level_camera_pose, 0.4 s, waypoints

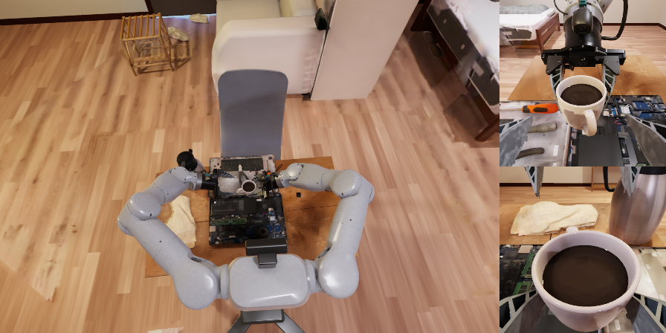R -22 1140 528, -87 49 -3, -3 0 100, 59. L -100 1089 522, 91 42 9, 9 1 -100, 82. Camera 1285, -2 87 50, 100 2 0
R495785382413549497497500600059 L475772381591542509509501400082

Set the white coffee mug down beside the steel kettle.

R495785382413549497497500600019 L492779382590542507508500400083
